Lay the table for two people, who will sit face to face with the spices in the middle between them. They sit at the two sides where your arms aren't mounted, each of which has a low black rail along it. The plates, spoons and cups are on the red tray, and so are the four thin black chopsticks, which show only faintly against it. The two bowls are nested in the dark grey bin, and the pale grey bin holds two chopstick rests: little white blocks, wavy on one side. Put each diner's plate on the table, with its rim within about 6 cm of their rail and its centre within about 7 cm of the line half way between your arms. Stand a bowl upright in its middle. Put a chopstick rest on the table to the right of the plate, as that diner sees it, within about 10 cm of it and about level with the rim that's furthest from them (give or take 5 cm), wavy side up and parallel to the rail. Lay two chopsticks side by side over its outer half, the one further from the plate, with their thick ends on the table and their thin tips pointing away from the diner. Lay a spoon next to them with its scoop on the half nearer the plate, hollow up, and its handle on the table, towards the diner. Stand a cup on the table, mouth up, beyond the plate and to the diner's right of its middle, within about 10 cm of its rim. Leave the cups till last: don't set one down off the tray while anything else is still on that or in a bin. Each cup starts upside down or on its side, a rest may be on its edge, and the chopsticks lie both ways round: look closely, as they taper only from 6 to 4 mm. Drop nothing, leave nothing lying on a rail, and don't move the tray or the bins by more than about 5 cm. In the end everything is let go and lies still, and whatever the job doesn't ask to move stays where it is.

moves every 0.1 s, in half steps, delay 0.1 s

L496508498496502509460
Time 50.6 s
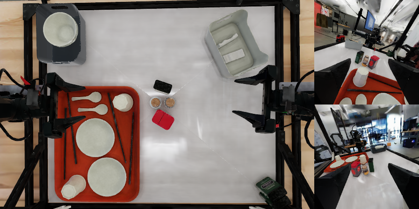C592 R550631255401507514515516598080 L448631252599507510512471405080

L491516494490506518460
L483534487479512537460
L475546483472516553472
L464562478462520571484
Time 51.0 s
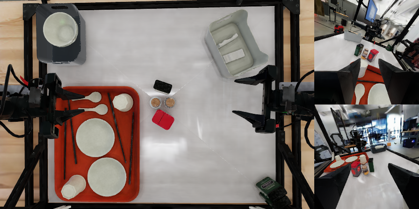C592 R550631255401507514515516598080 L446636251597525503513463408031

L460570474458522579494
L456570471453522582500
L456570471453522582500
L460562474457520574500
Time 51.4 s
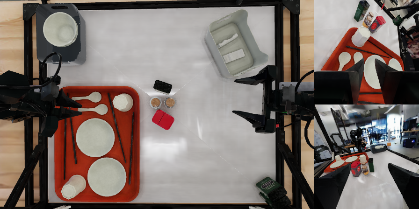C592 R550631255401507514515516598080 L437650245568569476525447419021

L463554476461518565500
L473538484474512545500
L485524491483508530500
L492512495492504514500
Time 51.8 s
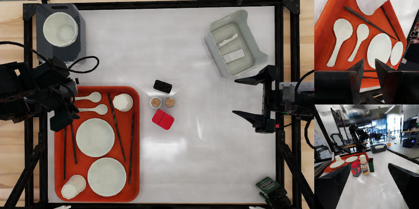C592 R550631255401507514515516598080 L430660241533581452540442429021

hold
hold
hold
L501508494
L505516490
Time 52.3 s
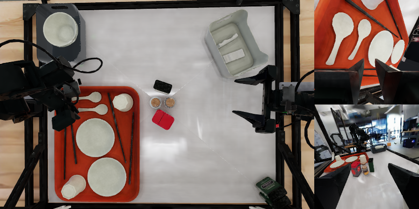C592 R550631255401507514515516598080 L430661240529581450542442430021

L513528480502502499500
L516538473
L516538476
L513534480
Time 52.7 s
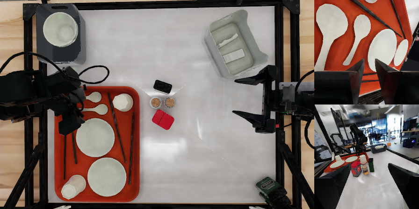C592 R550631255401507514515516598080 L432667236528582450541442429021

L510524486
L505514490
L503506498499500498479
L500502500500502500479
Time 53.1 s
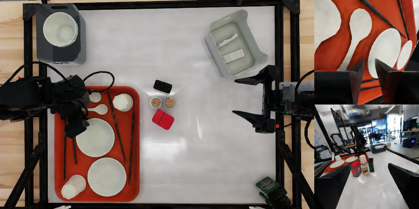C592 R550631255401507514515516598080 L434671234529582450541442429015

L500500500500500500491
L501502502501500502493
L500502500500500500493
L500500500500500500493
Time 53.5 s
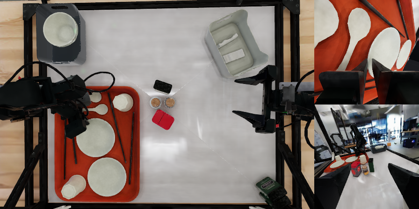C592 R550631255401507514515516598080 L434671233529581449540441430008

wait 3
L498494501495500496493
L498486501489500493493
L499464503474500486493
L501444502463500479494
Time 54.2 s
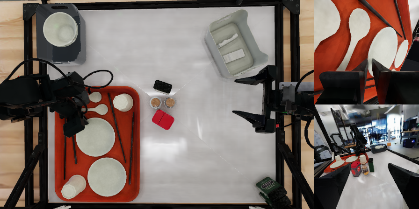C592 R550631255401507514515516598080 L433669234531577445539437433006

L518424517464492478500
L529418531470486483500
L553422561489472493500
L567432580502464503500
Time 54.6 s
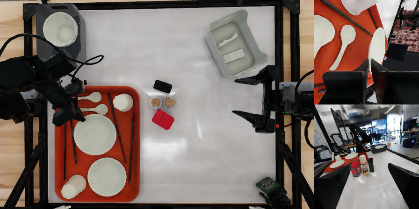C592 R550631255401507514515516598080 L438655238544560433535420451003

L583446597508456509498
L587454604510452508498
L589462607509448504498
L590466609508448502498
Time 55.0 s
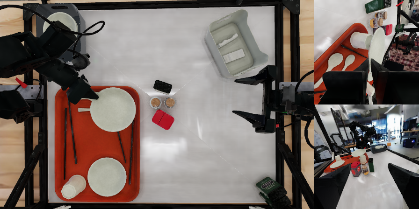C592 R550631255401507514515516598080 L456645260560567456555426462003

L592474608503448498498
L591482610503448493498
L590502609502448489498
L589520607501450487498
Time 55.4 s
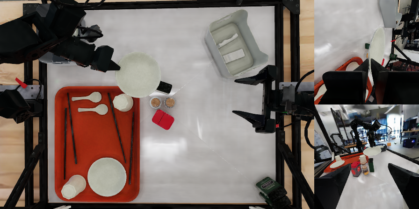C592 R550631255401507514515516598080 L471643280571567479564426480003

L587538604499452484498
L586544602499454479498
L573552589498462485498
L564554575496470490498
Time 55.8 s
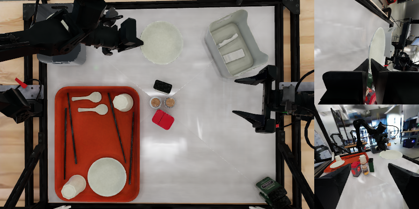C592 R550631255401507514515516598080 L488652300580560505560420501002

L543556549496480505498
L524560527496488517498
L511548510496496524498
L503540505495500527498
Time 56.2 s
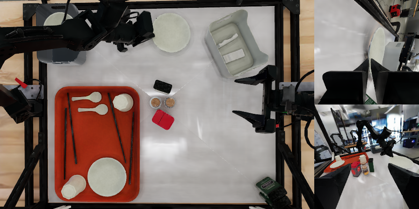C592 R550631255401507514515516598080 L495665309574565514564424512003

L501522502497500518498
L499518498499500513498
L499512498498500508497
L499506498
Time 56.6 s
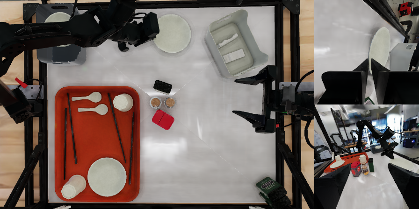C592 R550631255401507514515516598080 L495668309567573513572432513004

L499504498
L499506498
L499504498
L499504498
L499504498
hold
L499502498500502500521
L499502498500502500521
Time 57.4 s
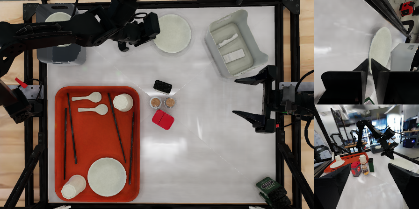C592 R550631255401507514515516598080 L495669309566574512573433513006

L500500500499500498516
L504494502
L503494501
L503496501
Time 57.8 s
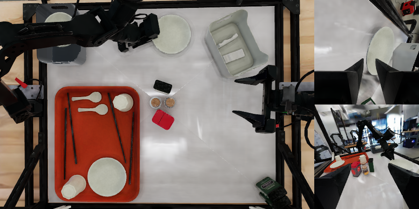C592 R550631255401507514515516598080 L495670309566574512573433513023

hold
hold
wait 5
L494496499
L492492498
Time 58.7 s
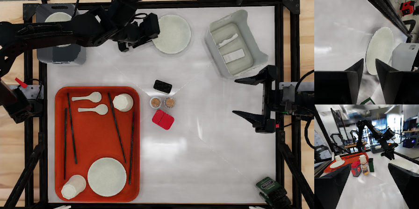C592 R550631255401507514515516598080 L495670309566574512573433513023

L479480492501504502500
L470472483502506503500
L459464457506518510500
L453464433509528518500
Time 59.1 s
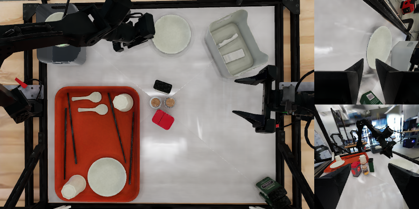C592 R550631255401507514515516598080 L490665306565575510575434510023

L450466402512544523500
L450468383512554526500
L449470374511562524500
L449470374508562523500
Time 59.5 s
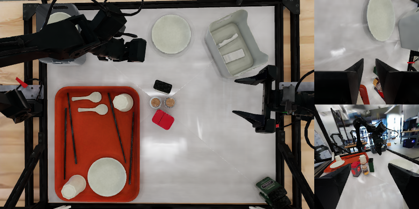C592 R550631255401507514515516598080 L481658287554584497582446480023

L449470374506564520500
L449470371503566517500
L449474371500566512500
L449482371496566509500
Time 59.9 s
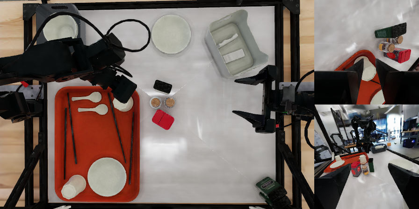C592 R550631255401507514515516598080 L470652261537590478570458443023

L448500372493568507500
L449512374489568505500
L449526374487566501500
L451532375485564498500
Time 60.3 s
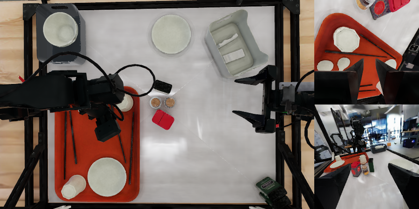C592 R550631255401507514515516598080 L460652235518589459539455420023

L456536386482558495500
L459536398481552493500
L470528427487536494500
L482518452492522495500
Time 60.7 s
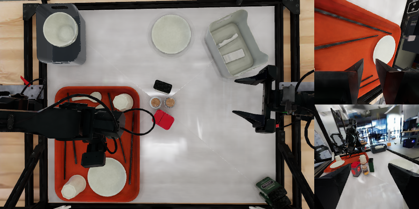C592 R550631255401507514515516598080 L452659214503583445506445417023

L493508481496510498500
L497504495
hold
hold
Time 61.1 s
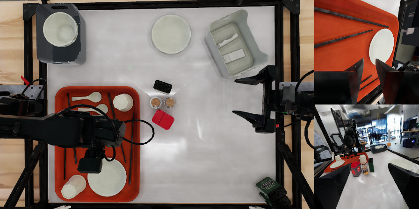C592 R550631255401507514515516598080 L451660209500582442499442418023

hold
L500508493
L502514485
L505528473499498503500
L506540465
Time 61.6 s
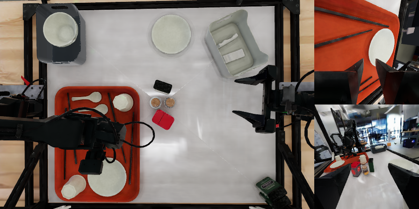C592 R550631255401507514515516598080 L451663207500582442499442418023

L505542466
L502536470
L503524482
L500516488
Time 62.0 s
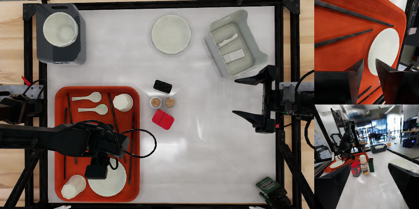C592 R550631255401507514515516598080 L451670201499582442500442418023

L501506497500500500477
L500502500500500500477
L501500502500500500488
L500500500500500500493
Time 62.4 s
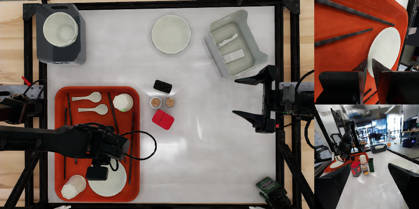C592 R550631255401507514515516598080 L451671200499581442500442419008

L501500502500498500493
L501500502500498500493
L500494500493500500493
L501486502486502500493
L501462502468500499493
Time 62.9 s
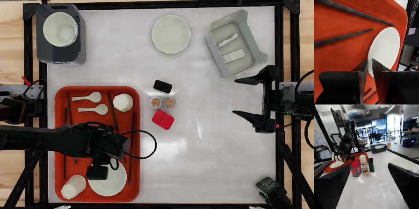C592 R550631255401507514515516598080 L451671200499580440500440420007

L502442499457500499494
L521430496458488498500
L540426492466476498500
L578432489483450499500
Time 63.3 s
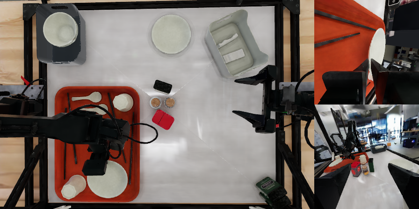C592 R550631255401507514515516598080 L454660200504562422503422438003

L605442486497434499500
L625464485499420498498
L631480486494416494498
L609514485493430497498
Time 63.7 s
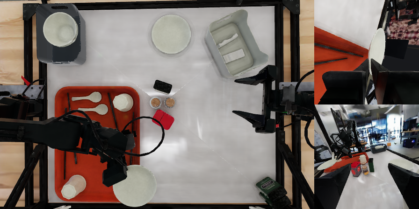C592 R550631255401507514515516598080 L476651197540560431530420448003

L589542491498444501498
L552564493511470514498
L528568499523484526498
L509556499529496534498
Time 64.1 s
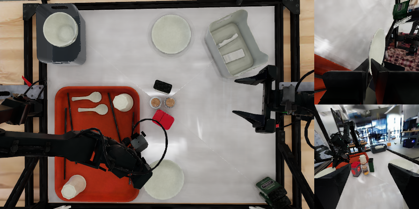C592 R550631255401507514515516598080 L491661196557565451550424457003

L503544501529498534498
L500528500520500525498
L497524502515500516497
L497512502507500507496
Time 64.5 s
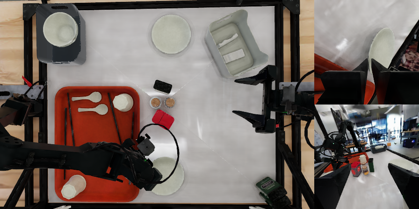C592 R550631255401507514515516598080 L491668196543582463562443447005

L497506499
L497506499
L497506499
L498504501
L497504502
L498504501
L497506499
hold
L497504502
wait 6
L498502501501500502519
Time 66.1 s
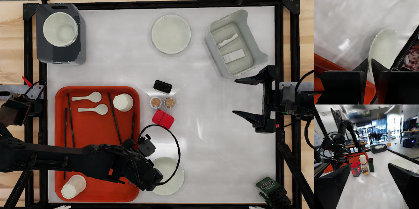C592 R550631255401507514515516598080 L491669196542584465563445445006

L500502500501500502519
L502500499500500500515
L506492498
L502494499
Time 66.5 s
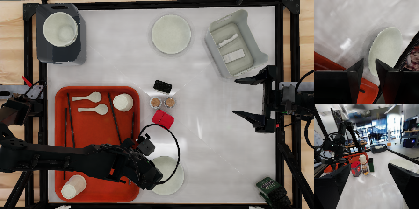C592 R550631255401507514515516598080 L490670196541585466564447445023

hold
hold
hold
R502506511504500488462 L498494501
R506512520507498474462 L498492504
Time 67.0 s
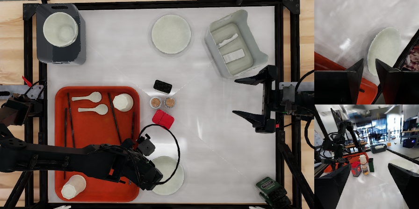C592 R550631256401508514515516598074 L490670196541584465564446445023

R512524542517494444474 L488478510
R520532561522490422493 L478470518501500497500
R525538574524480407500 L465458539508500483500
R528542577523472398500 L454452555515502472500
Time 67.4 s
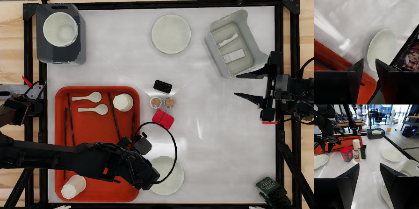C592 R553636265412546513513498599042 L487665199543584466563445445023

R528542582517466397500 L441450575527502457540
R531544582513462397500 L432450588533502448540
R530546578506462404500 L429450597540502444540
R529544572501462412500 L427450598540502444525
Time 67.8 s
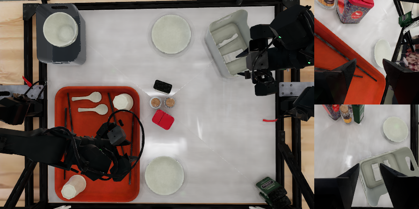C592 R559645281462592504482488598042 L476654214567572480544440433061

R520540551496474438500 L426448596542500443513
R512530535496482460500 L426448596543496444500
R505516516498492482500 L427448594544496446500
R500504504498496494500 L428450593543494449500
